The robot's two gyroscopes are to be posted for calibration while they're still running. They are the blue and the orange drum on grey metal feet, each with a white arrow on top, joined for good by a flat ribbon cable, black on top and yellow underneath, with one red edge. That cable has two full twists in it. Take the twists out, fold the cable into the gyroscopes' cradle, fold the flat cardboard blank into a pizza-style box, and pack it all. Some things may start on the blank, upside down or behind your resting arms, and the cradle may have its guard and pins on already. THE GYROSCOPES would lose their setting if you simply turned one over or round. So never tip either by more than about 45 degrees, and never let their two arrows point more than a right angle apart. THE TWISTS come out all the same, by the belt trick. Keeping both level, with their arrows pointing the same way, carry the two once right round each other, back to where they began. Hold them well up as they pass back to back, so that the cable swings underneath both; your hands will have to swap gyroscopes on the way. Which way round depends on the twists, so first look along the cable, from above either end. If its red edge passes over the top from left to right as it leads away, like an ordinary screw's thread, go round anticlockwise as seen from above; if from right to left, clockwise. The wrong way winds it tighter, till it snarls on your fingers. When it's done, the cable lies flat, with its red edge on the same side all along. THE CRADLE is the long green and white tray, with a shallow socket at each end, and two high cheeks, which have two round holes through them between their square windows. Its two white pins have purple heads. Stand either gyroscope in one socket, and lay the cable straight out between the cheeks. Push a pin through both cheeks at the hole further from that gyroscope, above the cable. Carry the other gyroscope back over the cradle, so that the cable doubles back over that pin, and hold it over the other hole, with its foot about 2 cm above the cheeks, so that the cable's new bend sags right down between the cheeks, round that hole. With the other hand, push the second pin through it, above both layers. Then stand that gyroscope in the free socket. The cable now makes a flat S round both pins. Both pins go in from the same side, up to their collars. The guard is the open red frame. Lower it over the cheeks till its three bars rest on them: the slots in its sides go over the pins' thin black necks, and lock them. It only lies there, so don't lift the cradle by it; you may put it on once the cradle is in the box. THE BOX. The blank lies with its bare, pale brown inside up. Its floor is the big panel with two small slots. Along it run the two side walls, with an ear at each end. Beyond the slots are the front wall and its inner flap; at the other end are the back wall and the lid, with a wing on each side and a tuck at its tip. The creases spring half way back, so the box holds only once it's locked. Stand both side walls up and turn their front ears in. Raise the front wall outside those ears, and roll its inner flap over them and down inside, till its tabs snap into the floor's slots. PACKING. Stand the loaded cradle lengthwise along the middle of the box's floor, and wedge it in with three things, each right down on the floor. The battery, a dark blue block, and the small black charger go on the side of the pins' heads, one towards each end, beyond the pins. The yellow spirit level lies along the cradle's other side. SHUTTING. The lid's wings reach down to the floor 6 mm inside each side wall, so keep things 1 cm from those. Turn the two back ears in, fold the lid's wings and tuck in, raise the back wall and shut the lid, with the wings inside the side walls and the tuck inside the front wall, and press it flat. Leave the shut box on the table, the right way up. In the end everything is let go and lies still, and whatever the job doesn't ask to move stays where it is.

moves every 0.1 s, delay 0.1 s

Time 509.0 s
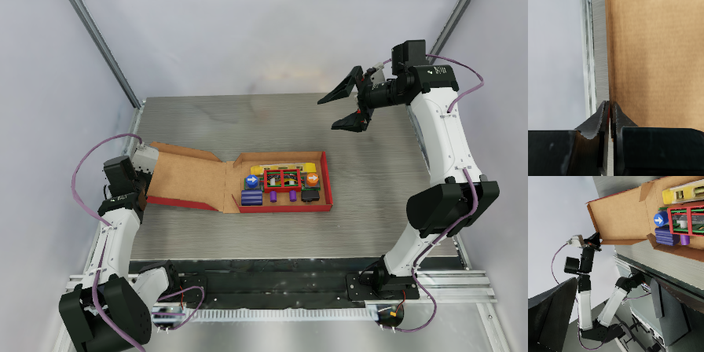C560 R543631372426557535550582472075 L401677350467557575584555495003

R495498500 L516458512514509519500
R495498500 L517457511514508519500
R495498500 L515460511513507518500
R495498499 L519457510514509519500
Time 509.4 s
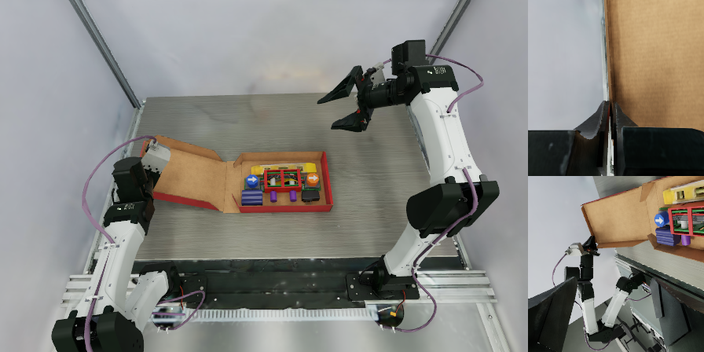C560 R543631372426557535549582472075 L408667351466545583574567494003

R494498499 L520456509514509520500
R494498499 L517459509513508518500
R494497499 L522457509514508518500
R494497499 L524456508514507518507
